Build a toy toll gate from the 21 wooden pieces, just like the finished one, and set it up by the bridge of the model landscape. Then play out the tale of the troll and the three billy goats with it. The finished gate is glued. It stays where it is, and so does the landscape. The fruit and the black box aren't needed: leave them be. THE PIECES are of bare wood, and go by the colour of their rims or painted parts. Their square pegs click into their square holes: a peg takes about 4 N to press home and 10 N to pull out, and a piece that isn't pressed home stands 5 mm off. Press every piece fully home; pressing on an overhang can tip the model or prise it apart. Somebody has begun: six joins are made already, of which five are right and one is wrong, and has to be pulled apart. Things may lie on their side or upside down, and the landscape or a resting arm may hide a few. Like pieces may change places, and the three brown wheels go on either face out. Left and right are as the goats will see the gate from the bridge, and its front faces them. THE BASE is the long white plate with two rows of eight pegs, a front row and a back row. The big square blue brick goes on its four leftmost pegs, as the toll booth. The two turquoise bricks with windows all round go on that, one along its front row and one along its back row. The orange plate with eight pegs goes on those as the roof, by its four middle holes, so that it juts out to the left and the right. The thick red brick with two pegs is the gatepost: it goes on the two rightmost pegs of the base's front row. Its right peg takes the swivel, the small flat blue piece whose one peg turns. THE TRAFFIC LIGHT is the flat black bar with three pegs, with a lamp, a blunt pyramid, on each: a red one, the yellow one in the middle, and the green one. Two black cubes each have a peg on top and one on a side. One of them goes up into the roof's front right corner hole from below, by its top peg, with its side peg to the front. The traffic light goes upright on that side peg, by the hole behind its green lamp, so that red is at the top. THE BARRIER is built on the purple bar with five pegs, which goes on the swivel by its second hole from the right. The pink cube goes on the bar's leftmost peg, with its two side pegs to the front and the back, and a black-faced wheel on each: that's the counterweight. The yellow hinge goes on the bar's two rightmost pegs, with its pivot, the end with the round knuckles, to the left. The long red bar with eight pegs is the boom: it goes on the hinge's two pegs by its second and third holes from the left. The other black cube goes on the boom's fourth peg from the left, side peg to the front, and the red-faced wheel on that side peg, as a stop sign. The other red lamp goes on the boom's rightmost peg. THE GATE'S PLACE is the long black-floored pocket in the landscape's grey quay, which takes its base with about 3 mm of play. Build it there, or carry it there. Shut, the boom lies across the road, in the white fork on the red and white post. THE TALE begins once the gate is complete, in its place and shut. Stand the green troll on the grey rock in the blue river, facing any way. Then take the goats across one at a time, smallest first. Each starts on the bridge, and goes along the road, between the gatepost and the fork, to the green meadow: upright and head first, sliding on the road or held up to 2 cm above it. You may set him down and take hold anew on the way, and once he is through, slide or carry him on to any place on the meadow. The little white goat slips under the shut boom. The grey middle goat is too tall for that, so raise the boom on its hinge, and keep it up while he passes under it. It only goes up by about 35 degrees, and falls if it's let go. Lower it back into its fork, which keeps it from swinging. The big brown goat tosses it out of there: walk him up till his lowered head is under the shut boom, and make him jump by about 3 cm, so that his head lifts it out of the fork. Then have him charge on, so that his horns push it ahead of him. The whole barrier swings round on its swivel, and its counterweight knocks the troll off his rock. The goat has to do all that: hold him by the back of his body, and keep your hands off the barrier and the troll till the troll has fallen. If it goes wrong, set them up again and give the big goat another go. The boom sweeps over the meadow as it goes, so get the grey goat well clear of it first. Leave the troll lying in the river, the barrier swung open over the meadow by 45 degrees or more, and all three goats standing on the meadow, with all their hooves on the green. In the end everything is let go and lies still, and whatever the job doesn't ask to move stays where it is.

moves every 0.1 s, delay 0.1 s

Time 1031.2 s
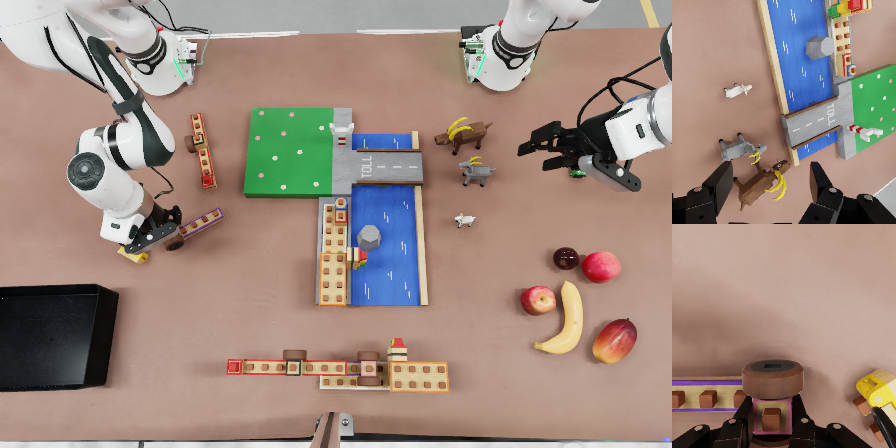C571 R388753327502600496414500448032e368607413 L596682343456588519415453521068e638595447

R499515507503500500490
R500508503
R500500500501500500490
hold
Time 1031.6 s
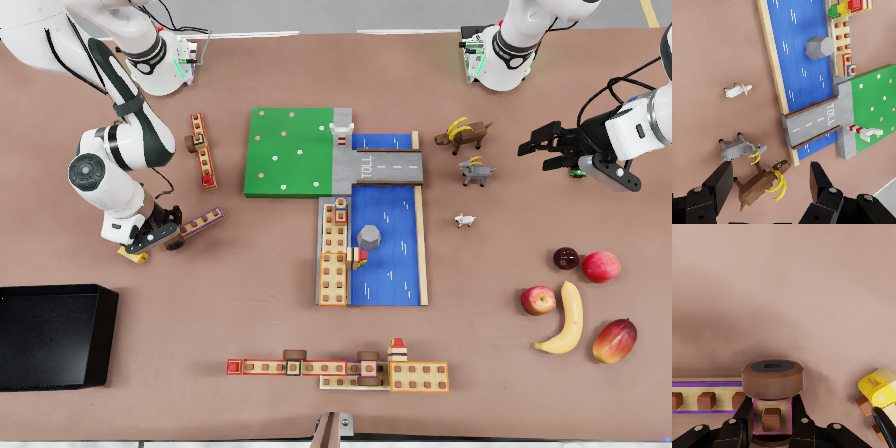C571 R388754328502600497414500449032e368608413 L596682343456588519415453521068e638595447

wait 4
R500499501
R500499501500500500516
R500499501500500500516
R500499501500500500516
R500499501500500500509
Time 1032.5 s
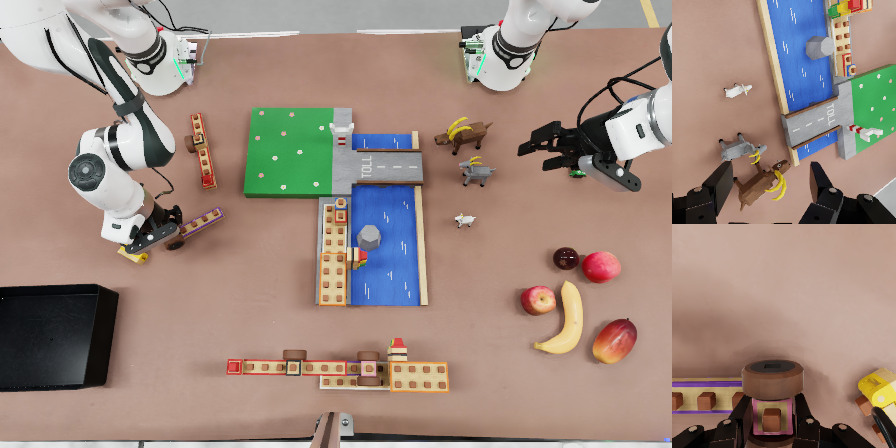C571 R388754328502600497414500449043e368608413 L596682343456588519415453521068e638595447

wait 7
R500492501
R499485501
R499477501
R499472501
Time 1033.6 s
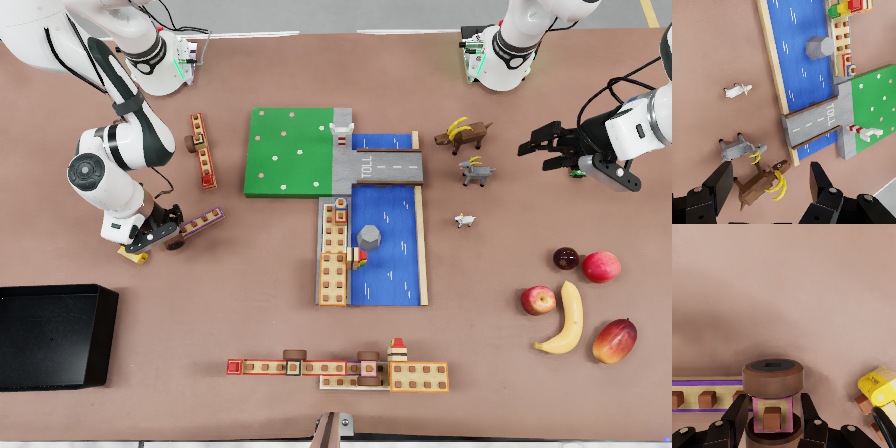C571 R388753328502600497414500449047e368607414 L596682343456588519415453521068e638595447

R498469501
R496470502499499500500
R494476502498493501500
R493482502497488501500
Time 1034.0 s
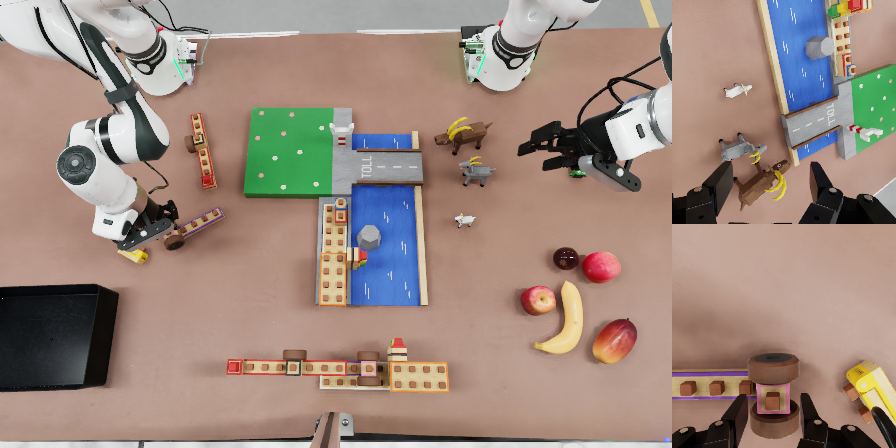C571 R387746327501600497414499448047e368604418 L596682343456588519415453521068e638595447

R490488503496481503500
R488490504496477504500
R487492503495474505500
R488492502494473505500
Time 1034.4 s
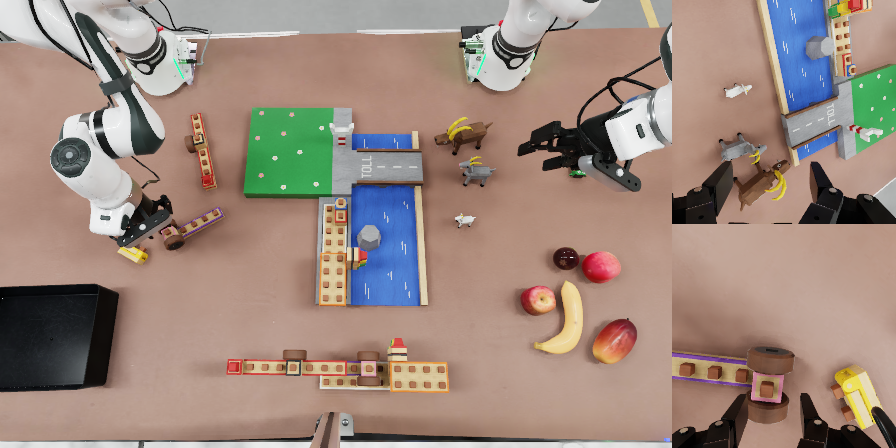C571 R385742327499600495424496435047e367603421 L596682343456588519415453521068e638595447

R488492500493473505540
R489493500493473505540
R489494500493473505540
R490494500493473506528
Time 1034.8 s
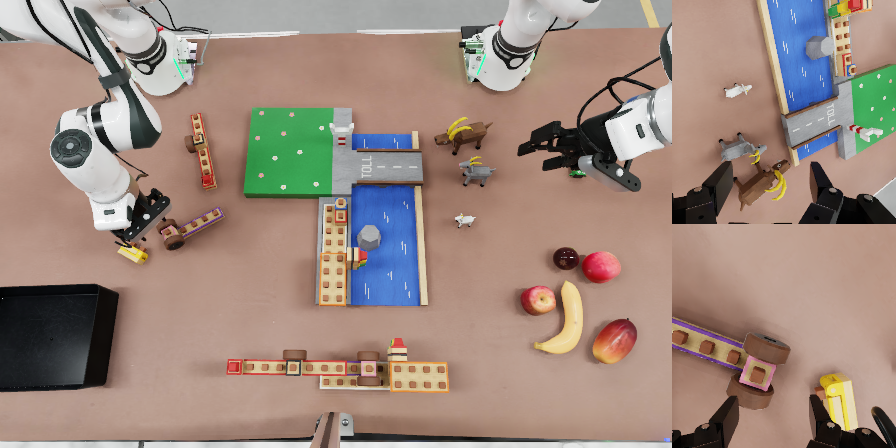C571 R382741327496599490444489418068e366602423 L596682343456588519415453521068e638595447

R490495500494472506515
R490495501494472506500
R490495500494473507500
R489496500494473507500
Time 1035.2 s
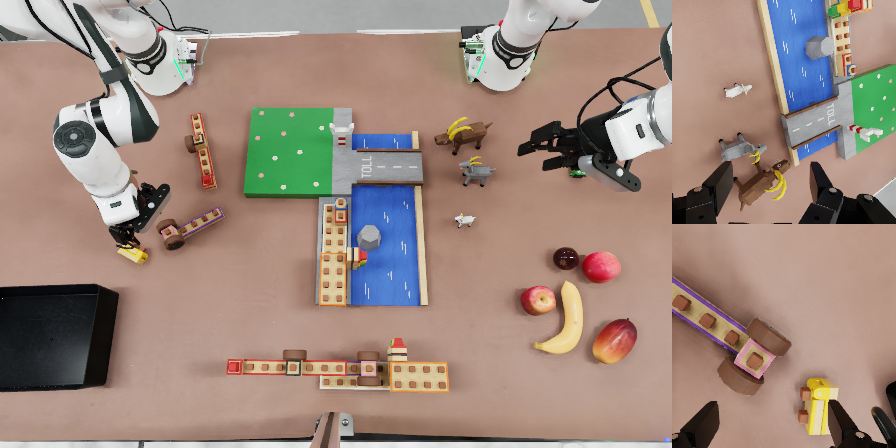C571 R379741327493599484468483407089e366601425 L596682343456588519415453521068e638595447

R490496500495473507500
R490496500495473508500
R490496499496473508500
R490496499496473508500
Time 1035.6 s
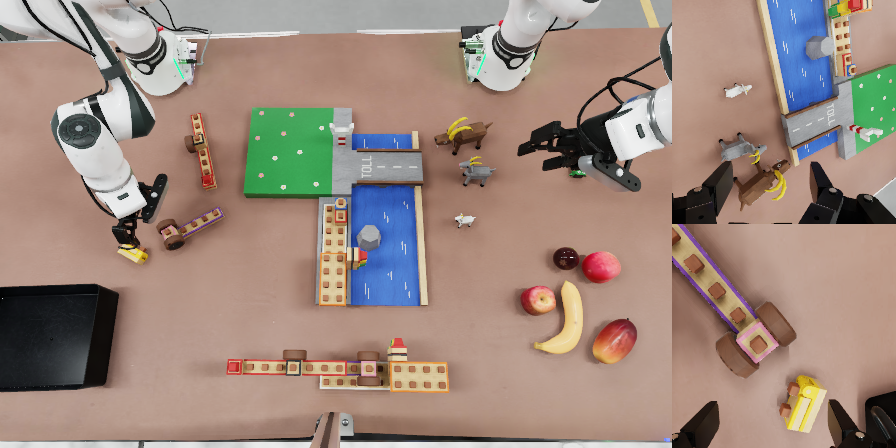C571 R375741327489597479495478403089e365600426 L596682343456588519415453521068e638595447

R491496499496473508500
R491496499496473508500
R491497500496473509500
R492497500497473509500
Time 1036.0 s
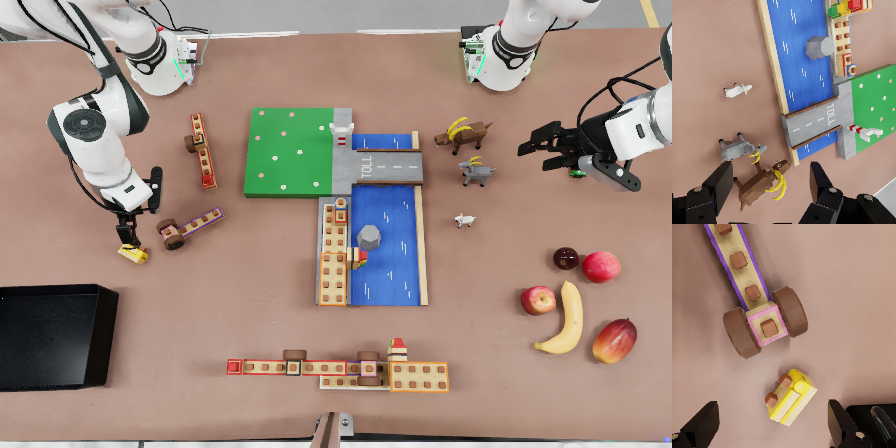C571 R372741326485595473525477406089e364600426 L596682343456588519415453521068e638595447

R493498500497474509500
R494498499498474509500
R495500499498474510500
R495501498499474510500
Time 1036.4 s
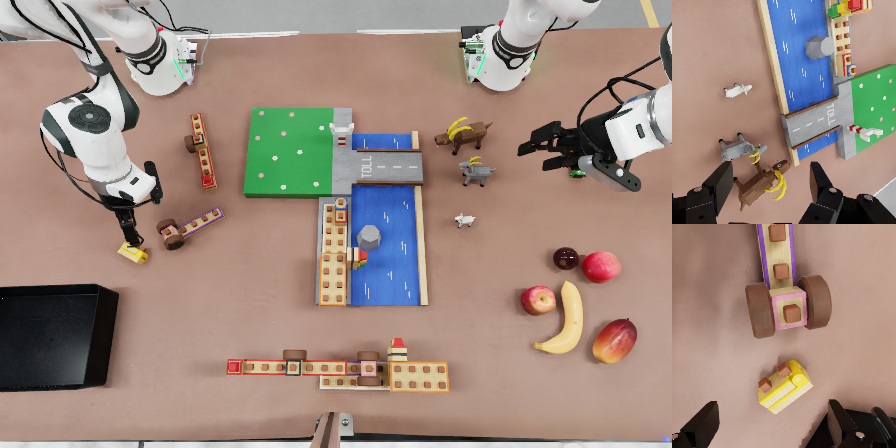C571 R369741325482593468547479414089e363600426 L596682343456588519415453521068e638595447

R497504498499474510500
R499506497500474510500
R501509495500474511500
R502512494501474511500
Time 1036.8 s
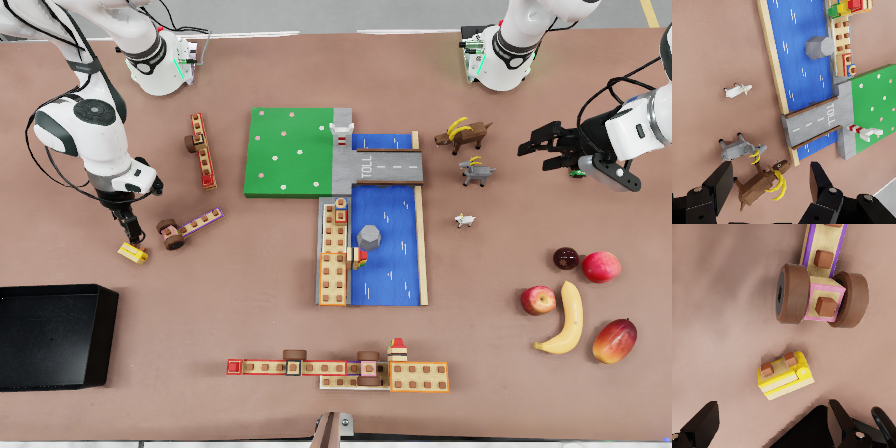C571 R365741325478590462568486428089e363600425 L596682343456588519415453521068e638595447

R504514491501476510500
R505515489501478510500e510510480
R506516488501483506500e511511479
R507516488501488504500
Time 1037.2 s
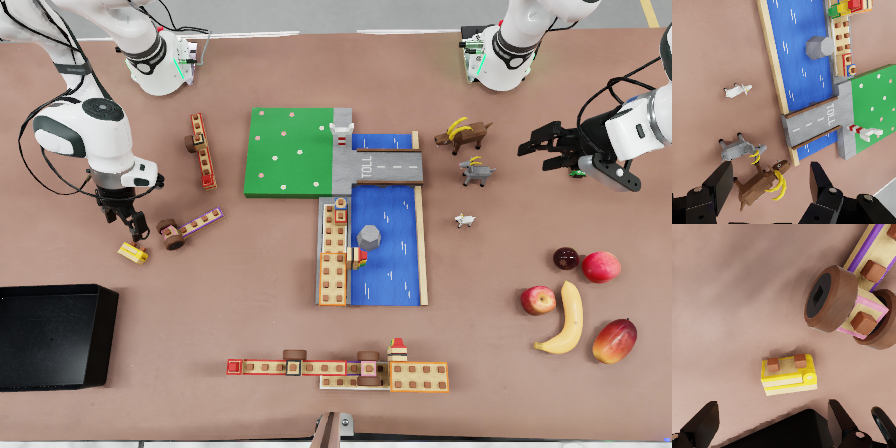C571 R363743325476587458584497445089e363601424 L596682343456588519415453521068e638595447

R507516489501492501500
R506515489500494500500
R505515490500495500500
R505514491500496499500
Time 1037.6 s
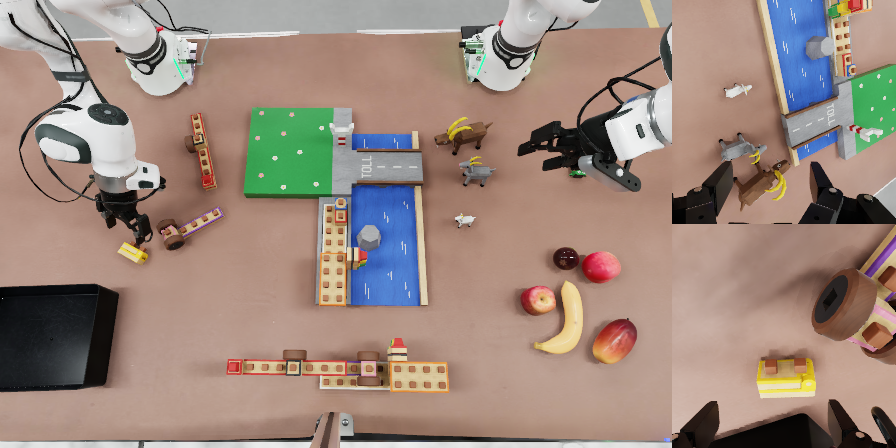C571 R363746323475586456587501452089e365603420 L596682343456588519415453521068e638595447

R507512493501497499500
R508509494501497498500
R508507495501497498500
R508506496501498498500
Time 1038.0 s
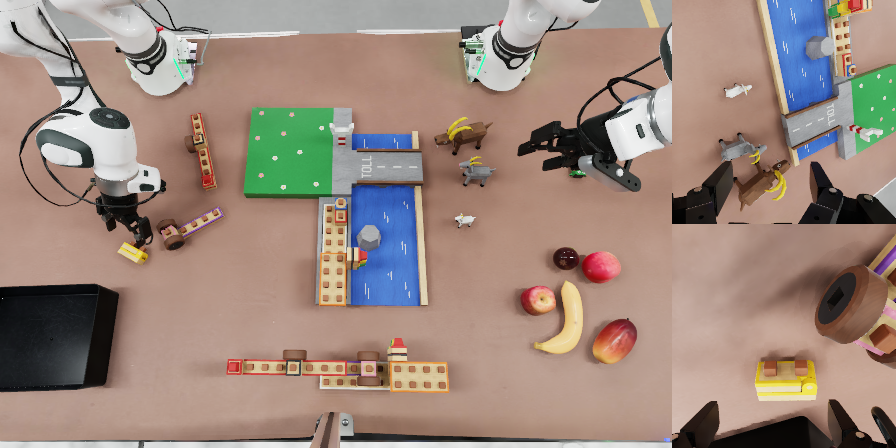C571 R363748322475586456588501453089e365604418 L596682343456588519415453521068e638595447

R507506497501498498500
R506506497
R504505498
R502503498
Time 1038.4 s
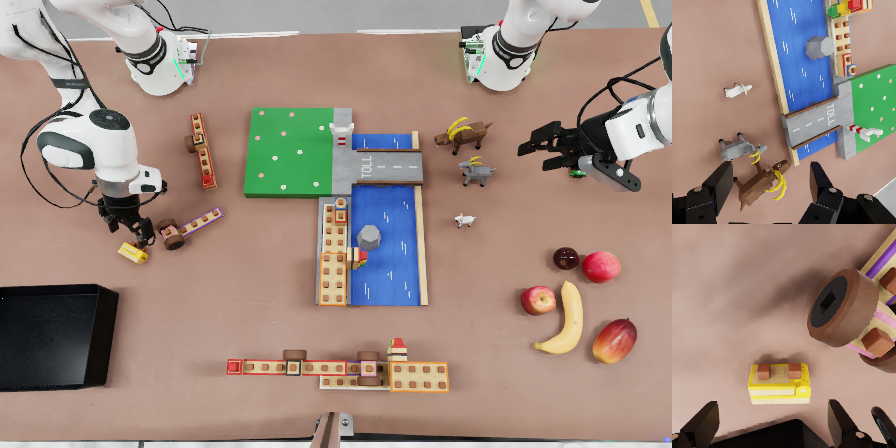C571 R364749321477587456589500454089e366605417 L596682343456588519415453521068e638595447

hold
hold
R500498501
R500498502
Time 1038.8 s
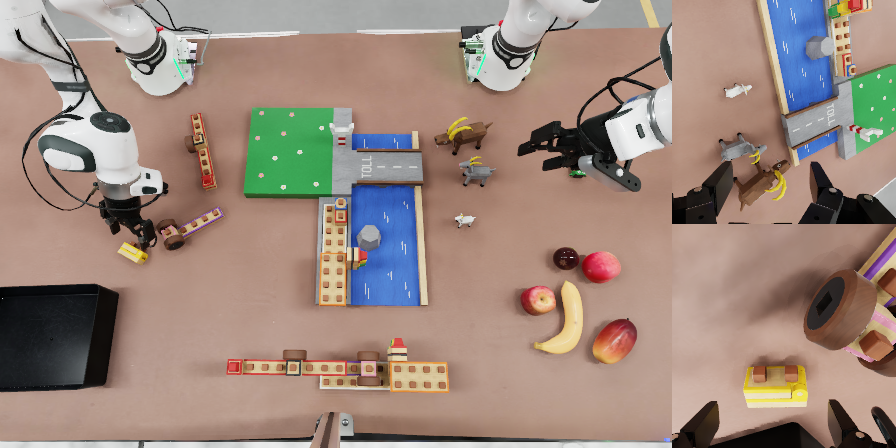C571 R365749321477587456589500454089e366606416 L596682343456588519415453521068e638595447

R500498502
R500498502
R500498502
R500498502
R500498502
R500498502
R497507497
R495514493499500500500
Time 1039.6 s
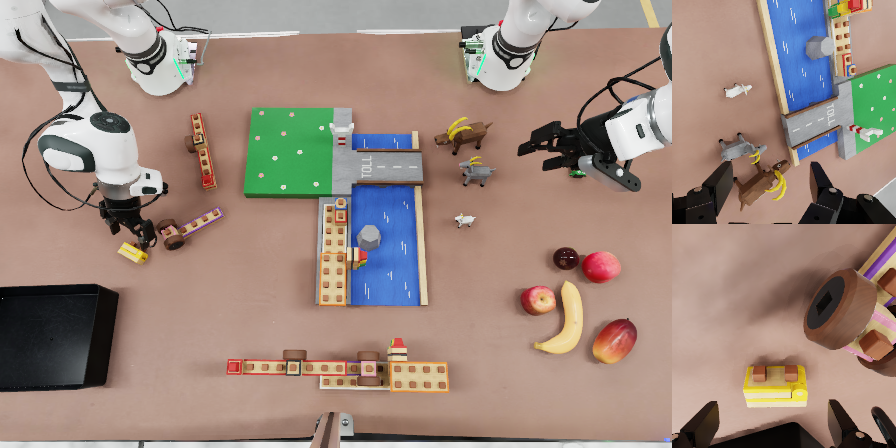C571 R365749320477587456589500454089e366606416 L596682343456588519415453521068e638595447

R494520490
R494523488
R495524486
R496522486
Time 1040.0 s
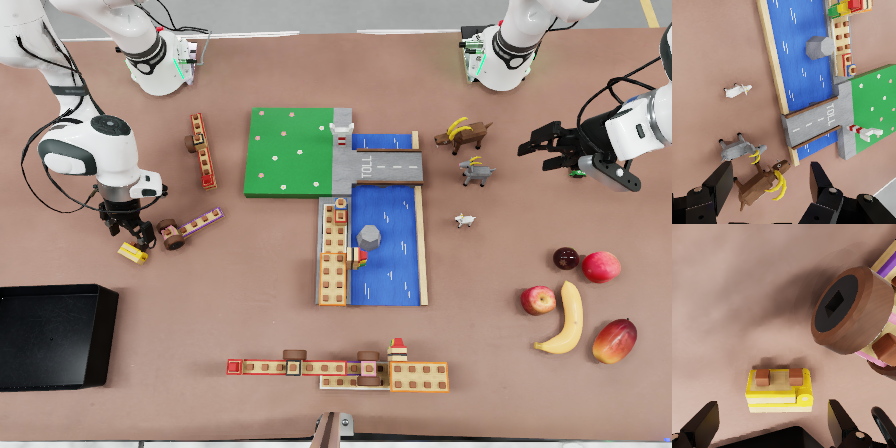C571 R363752320477587456589501454089e367607413 L596682343456588519415453521068e638595447

R497520487
R497517488
R497514490
R497513491
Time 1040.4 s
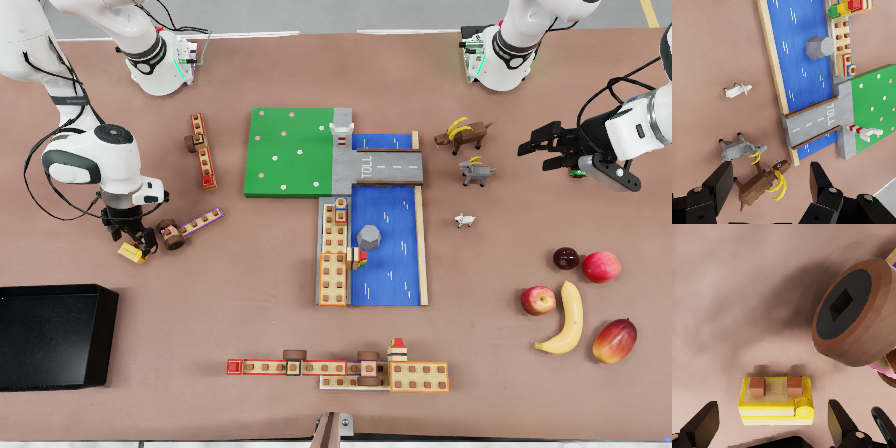C571 R363756318476587456589501454089e367610409 L596682343456588519415453521068e638595447

R496513491
R496512492
R497511493
R498510494
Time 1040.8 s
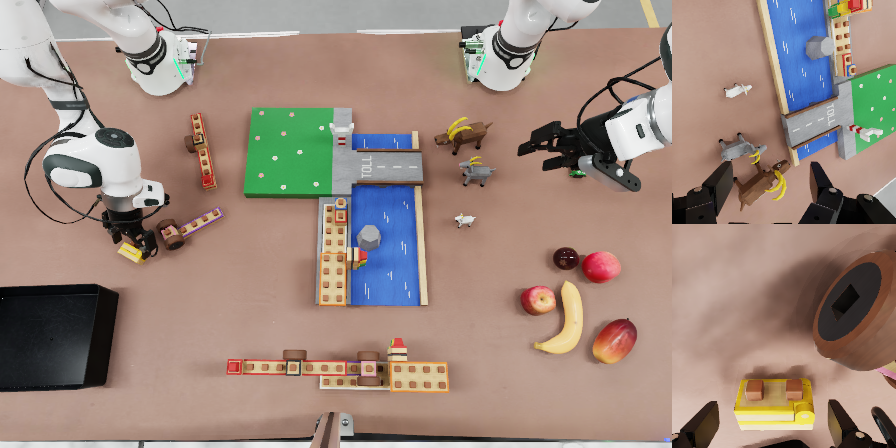C571 R362758317476587456589501454089e368612408 L596682343456588519415453521068e638595447

R498508495
R498507495
R498507495
R499506496
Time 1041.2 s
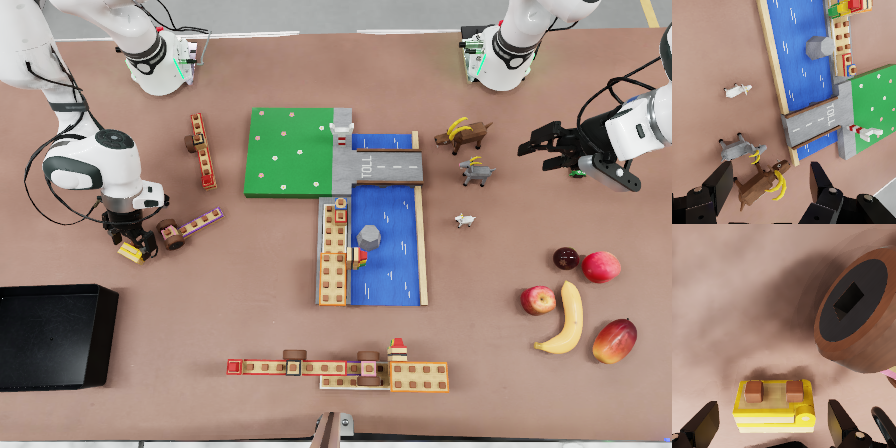C571 R362758316477587456589501454089e368612407 L596682343456588519415453521068e638595447

R500506497
R502503498
R502501499
R502499500
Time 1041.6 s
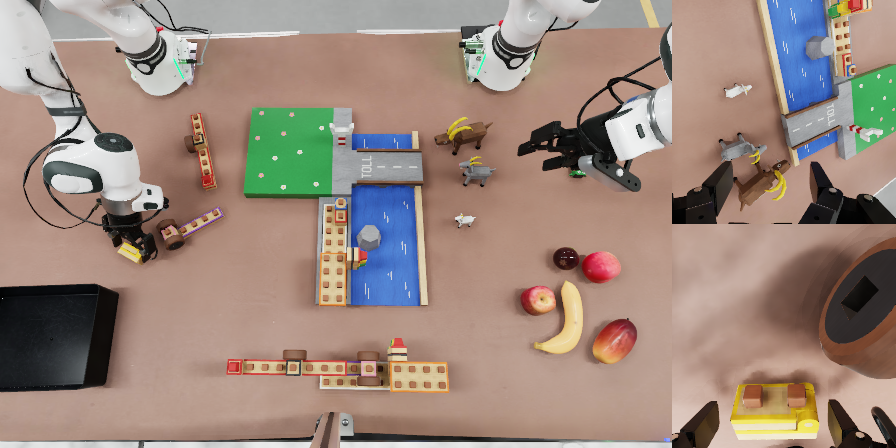C571 R361760315477587456589500454089e367614405 L596682343456588519415453521068e638595447

R501498501
R500498501
R499498501
R499498501
R499498501
R499498501
R500498501
R500498501
R500498501500499501460
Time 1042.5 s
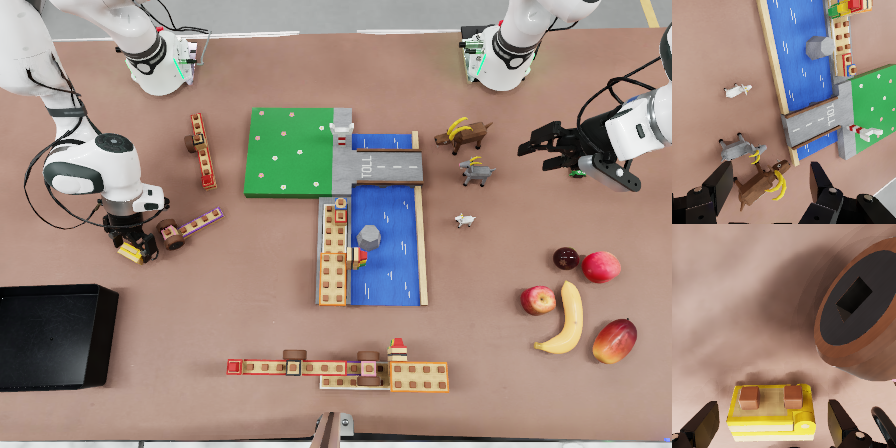C571 R362760315478587455589500454089e367614405 L596682343456588519415453521068e638595447

R500498501500499501460
R500498501500500501460
R499498501500500501460
R499499502500500501460
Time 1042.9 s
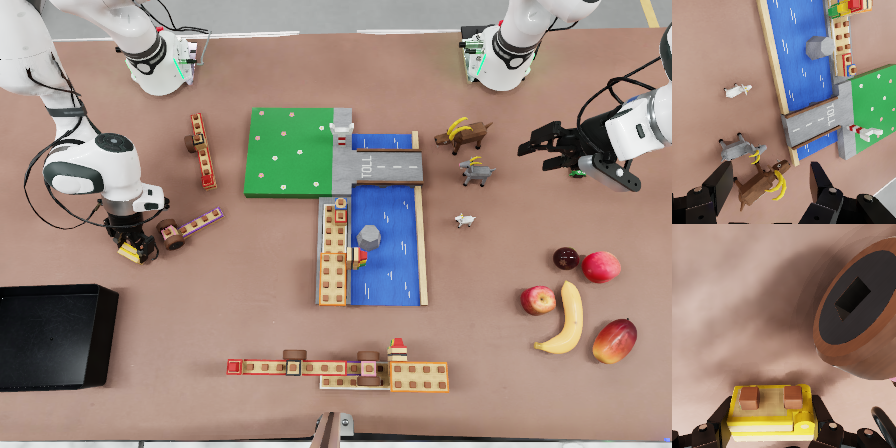C571 R362760315478587455589500455064e367614405 L596682343456588519415453521068e638595447

R499499502500500501460
R499499502500500501460
R499499502
R499499502
R499499501
hold
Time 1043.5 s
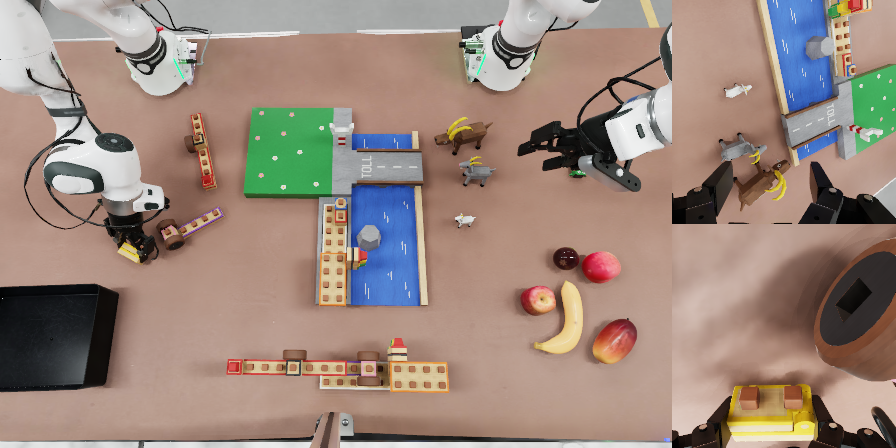C571 R362760315477587455589500455064e367614405 L596682343456588519415453521068e638595447

hold
hold
hold
hold
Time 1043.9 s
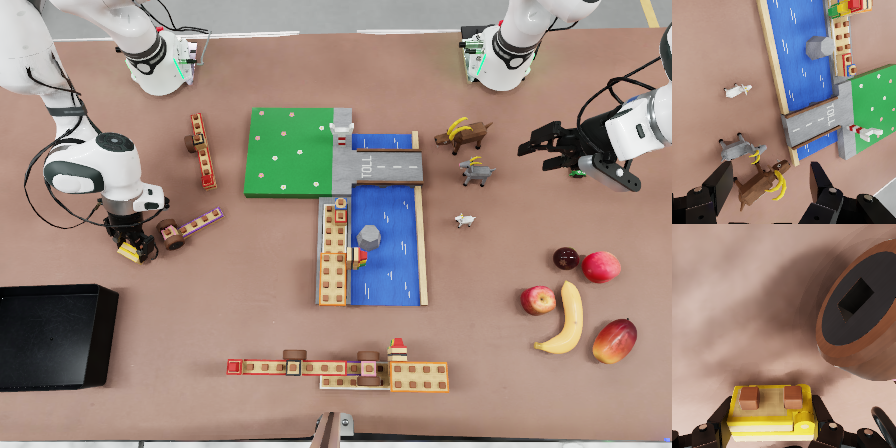C571 R362760315477586455589500454064e367614405 L596682343456588519415453521068e638595447

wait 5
R500493500
R499486500
R499479501
R499475502
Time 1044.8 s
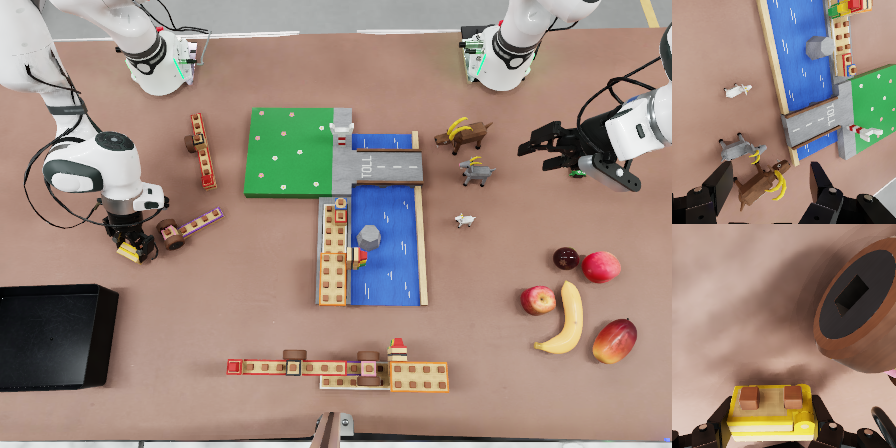C571 R362758315477586455590501456064e367613407 L596682343456588519415453521068e638595447

R495474504500502498490
R492475506500502497490
R488480509501504492490
R486484510501506486490
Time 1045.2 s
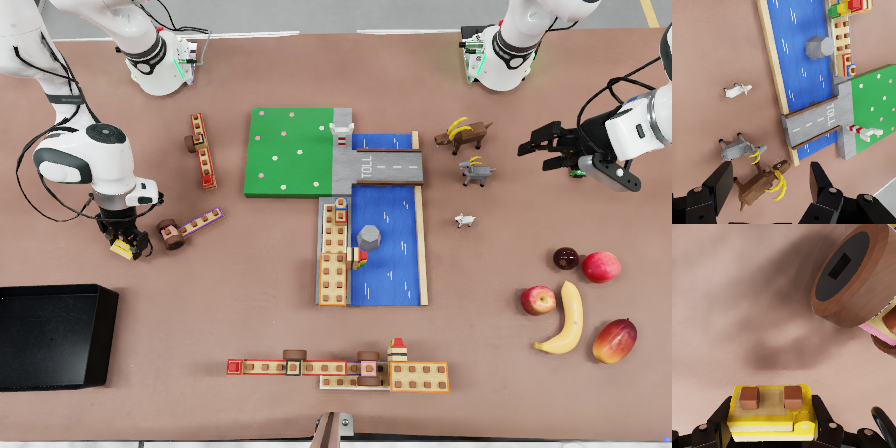C571 R361751315477586455589500455064e366609411 L596682343456588519415453521068e638595447

R484487511502508480490
R481489511502509476490
R482492510502509476490
R486493509501507481490
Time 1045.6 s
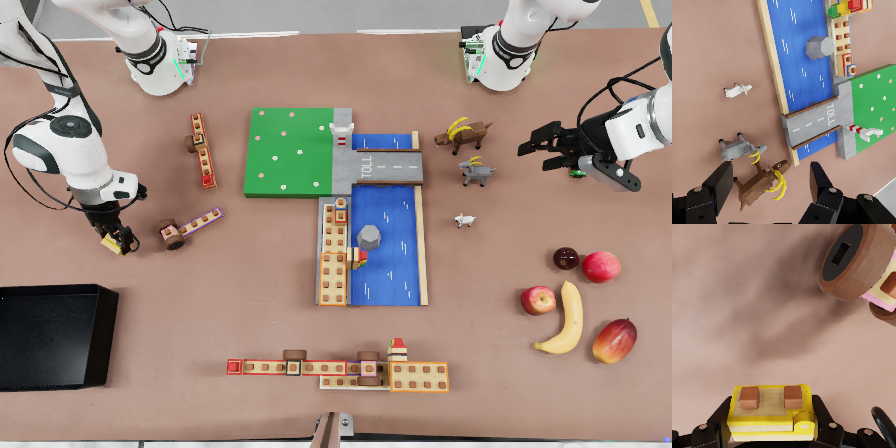C571 R356748318489590459585487448064e360606415 L596682343456588519415453521068e638595447

R491494508500506483490
R494491504499506485490
R493492502500507484490
R492491500500507485490
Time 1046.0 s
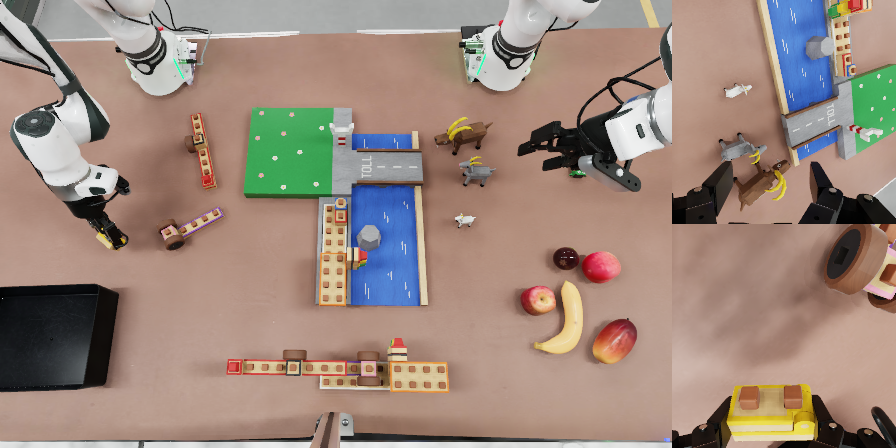C571 R353747322501593462579476443064e348605419 L596682343456588519415453521068e638595447

R488493500501508483490
R490494496500508485490
R489495493501509481490
R489495491502511477490
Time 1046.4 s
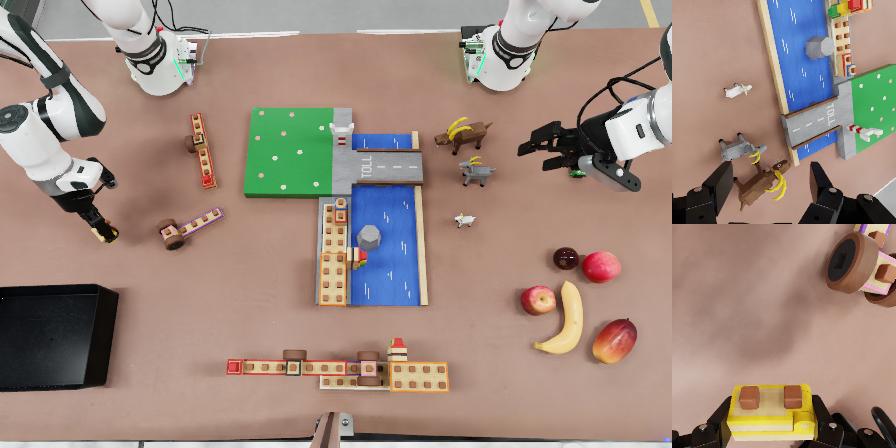C571 R349746326509594466573471438064e336605426 L596682343456588519415453521068e638595447

R489493490503512473490
R486490486503514470490
R485488482503515469490
R484485479503515469490
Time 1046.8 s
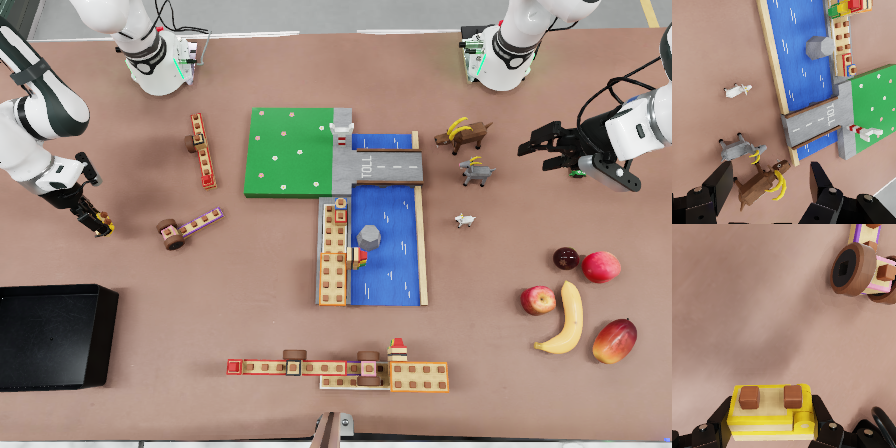C571 R346748332522594475561466428064e320610433 L596682343456588519415453521068e638595447

R485484477504515470490
R484482477504515470490
R482482478506515471490
R480482479506515472490e459543517
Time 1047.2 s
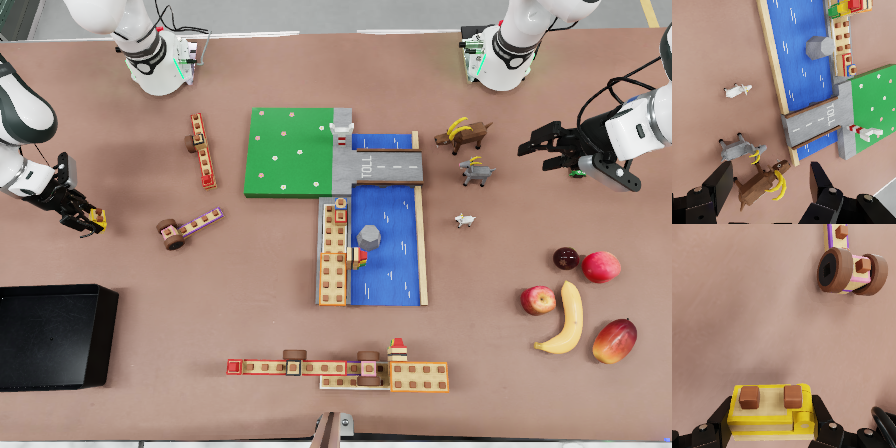C571 R342749335541589482544463418064e305619440 L596682343456588519415453521068e638595447

R478482479508515473490e465541513
R477483480508515474490
R474487482510514475490
R473491483511514475490
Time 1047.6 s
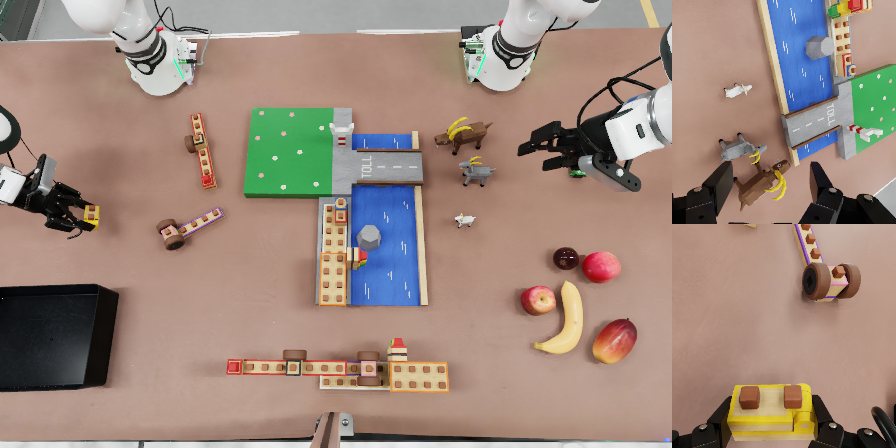C571 R339747337559580490528468409064e297627443 L596682343456588519415453521068e638595447

R472495483513515476490
R473499481514515476490
R477505478515514478490
R481509477515513479490
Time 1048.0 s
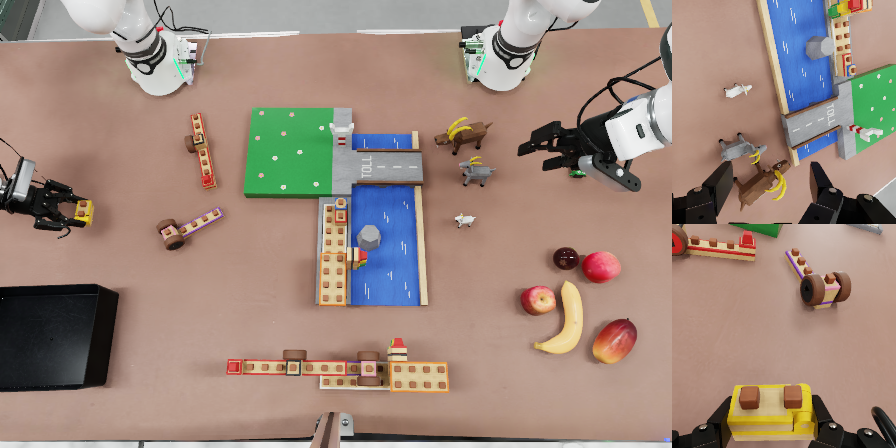C571 R333748341574567499515482403064e291637441 L596682343456588519415453521068e638595447

R485513475515512481490
R488514474514512482490
R489515474511511486490
R489514474507510489490e494535482
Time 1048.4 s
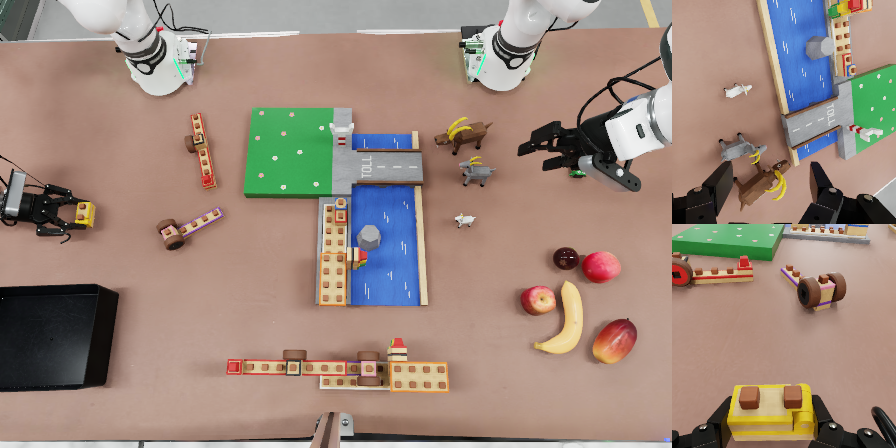C571 R332752341582557505510495401064e289646436 L596682343456588519415453521068e638595447

R489511476504510492490
R488508478503509494490
R488506480502508495490
R488506481501508496490
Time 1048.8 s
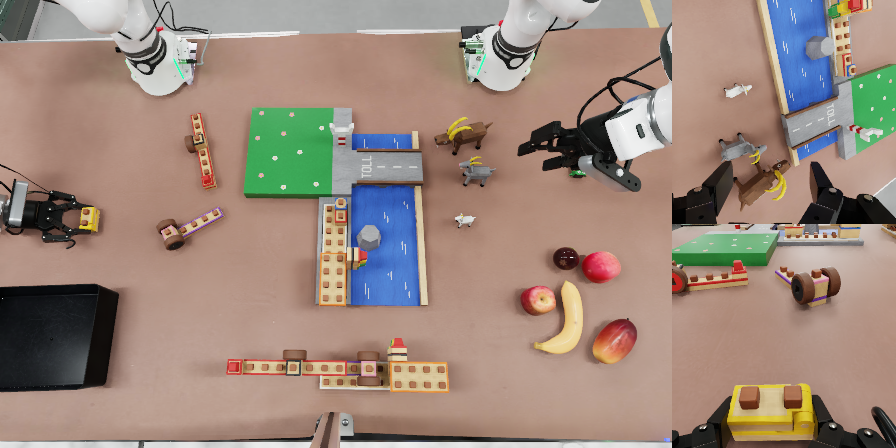C571 R332757339585552507508500400064e288651432 L596682343456588519415453521068e638595447

R488507481500508496490
R489508481500508496490
R489506481500508496490
R489504481499508497490
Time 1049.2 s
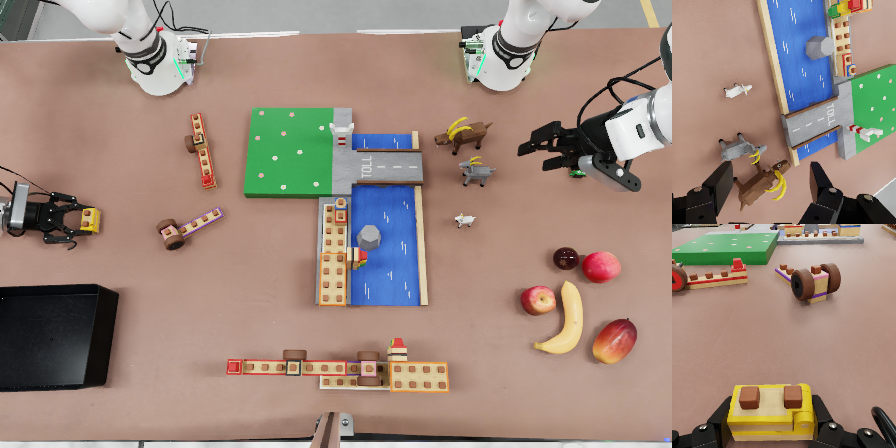C571 R332758339585551507508501400064e288653431 L596682343456588519415453521068e638595447

R489502482499508497490
R489501482499508497490
R489501482499508497490
R489501482499508497490
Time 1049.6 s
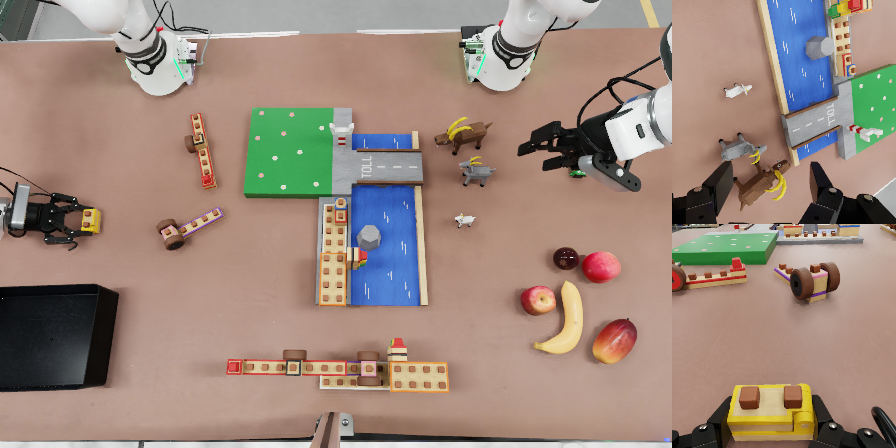C571 R332759339586551507508501400064e288654431 L596682343456588519415453521068e638595447

R490501484499507497490
R493502488500505498490
R497502493500504499490
R500501497
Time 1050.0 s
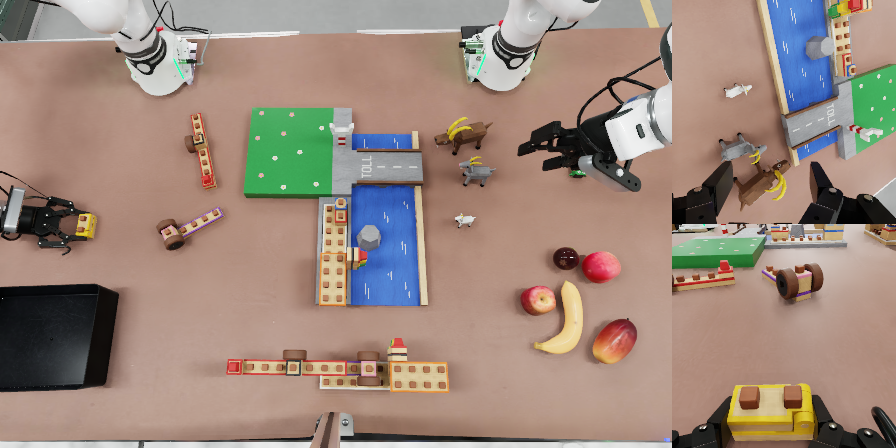C571 R329759335587549502502500400064e287656431 L596682343456588519415453521068e638595447

hold
hold
hold
hold
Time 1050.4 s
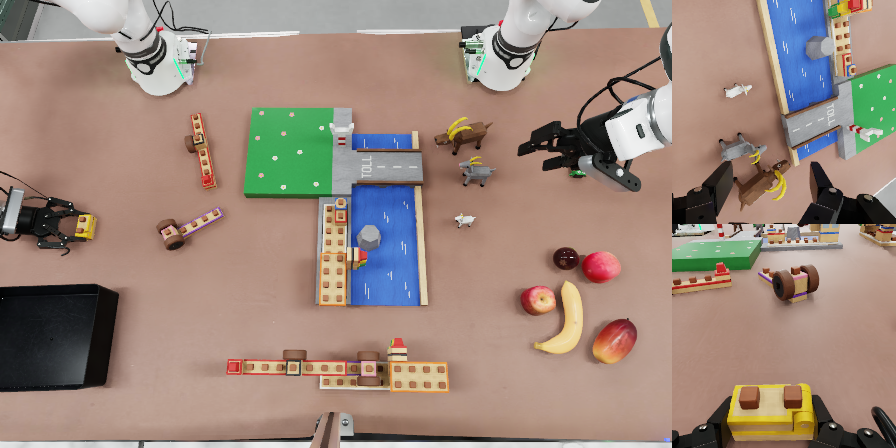C571 R329759335588548501501501400064e287657431 L596682343456588519415453521068e638595447

R500500501
R501499503500500500490
R501499504500499500516
R501499504500499500516
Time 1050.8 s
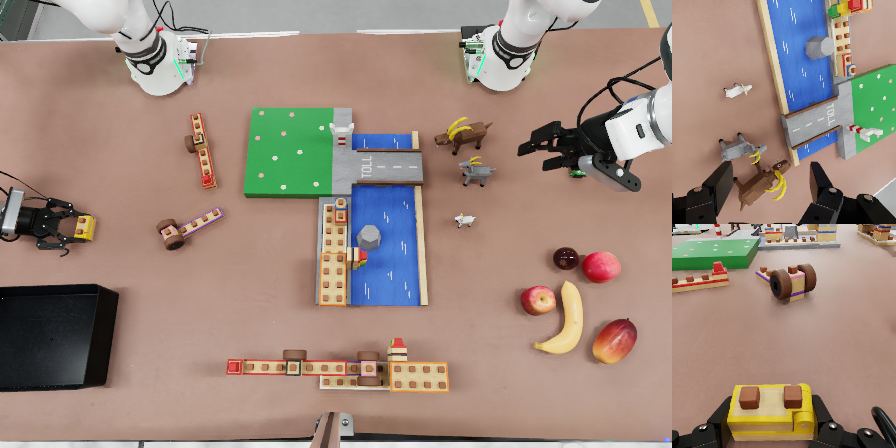C571 R329759334587549500500500400064e287657431 L596682343456588519415453521068e638595447

R501499504500499500516
R501499504500499500511
R501498505
R501498505
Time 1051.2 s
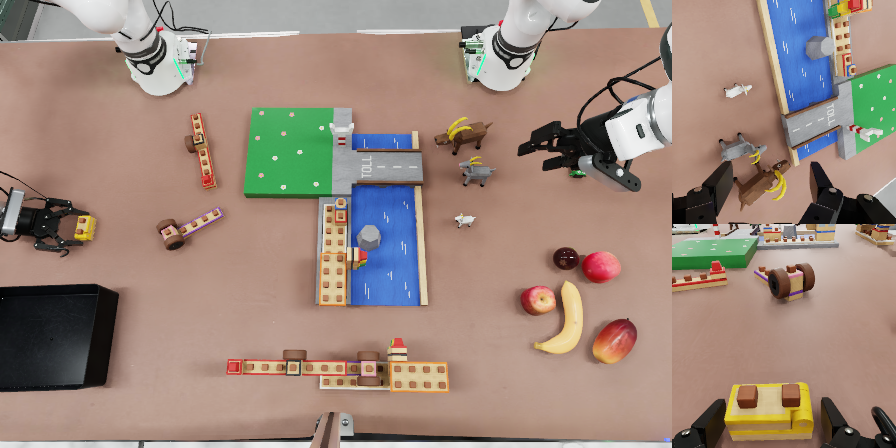C571 R329759334587549500500500400080e287657431 L596682343456588519415453521068e638595447

R501498505
R501498505
R500498504
R500498503
R499498503
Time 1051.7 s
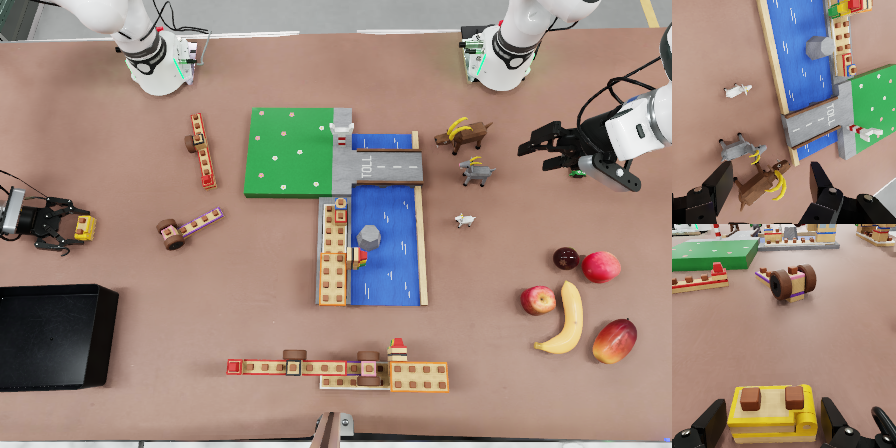C571 R329759334588548500500500400080e287657431 L596682343456588519415453521068e638595447

R493496503
R488493503
R482490502
R478489501
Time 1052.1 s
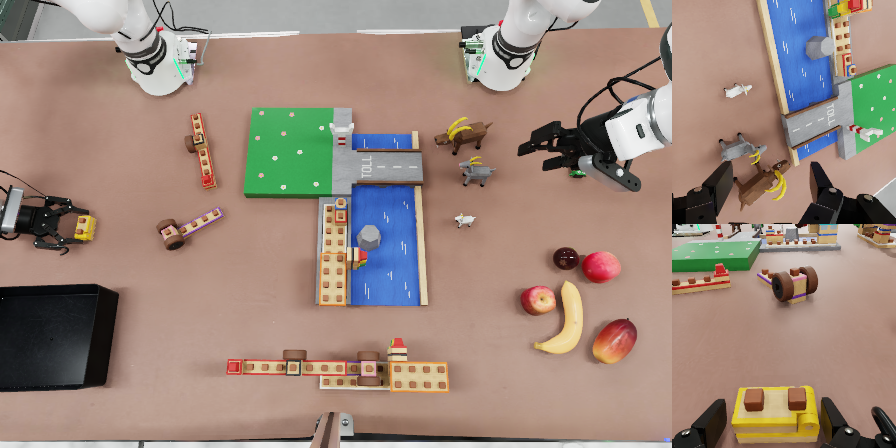C571 R328758335588548500500500400080e286657432 L596682343456588519415453521068e638595447

R477486499
R477485499
R482484498501499507500
R487484498501499513500
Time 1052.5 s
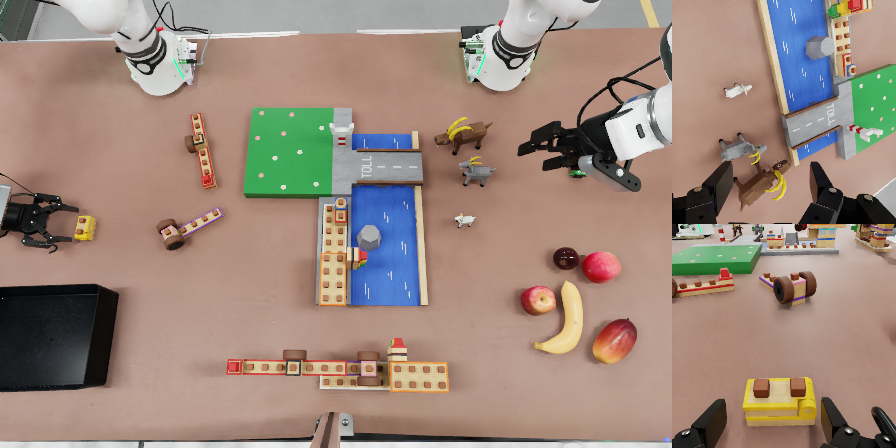C571 R323755335588548500500500400080e286655433 L596682343456588519415453521068e638595447

R493483500501499519500
R497482501501499525500
R501483504501500528500e534426500
R503483507501500530500e541423500
